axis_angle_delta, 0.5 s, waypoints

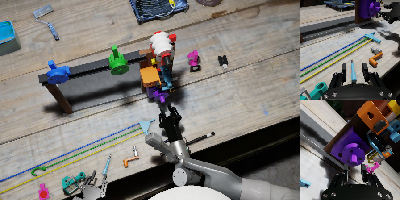R 452 -137 108, 100 -6 -3, -2 -70 71, 26. L 298 162 68, 80 -57 -17, -58 -81 0, 33. Camera 119 34 1067, 37 -12 -92, -31 -95 0

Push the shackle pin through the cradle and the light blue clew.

right rotation: 0.19 0.85 0.49 0.1; gripper: 2.7
left position: -0.1 0.0 -3.0; rotation: 0.56 0.83 0.05 18.8; gripper: 3.3
